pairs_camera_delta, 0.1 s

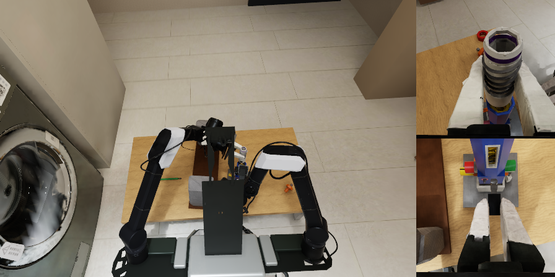R 144 195 1060, 14 -19 97, 98 14 -12, 11. L 150 64 1010, 92 39 -1, -35 80 -48, 30. Camera 1439, -3 -56 -83

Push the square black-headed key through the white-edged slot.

R: rotation rx=+0.0 ry=+0.1 rz=-0.1 grip=-11 | L: position x=+3 y=+14 z=+13 rotation rx=-0.3 ry=+0.2 rz=+0.5 grip=-30
